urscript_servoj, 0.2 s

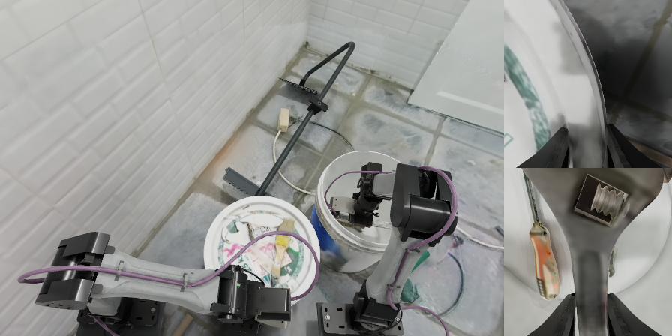R joints -9 116 54 -25 2 -87, 312 -365 140, 4 -4 -100, 98 -22 5, 21. L joints -92 98 68 -50 -6 8, 9 -30 288, 10 -18 -98, -98 15 -13, 24. Camera -108 -19 1077, 55 1 -84, 4 -100 2
servoj([-0.1583, 2.0232, 0.9496, -0.4438, 0.0329, -1.5112]) # right
rq_move(196) # right
servoj([-1.5983, 1.7077, 1.1916, -0.8806, -0.1066, 0.1400]) # left
rq_move(188) # left

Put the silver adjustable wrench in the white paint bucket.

servoj([-0.1668, 2.1953, 0.9076, -0.2403, -0.0017, -1.5180]) # right
rq_move(255) # right
rq_move(255) # left
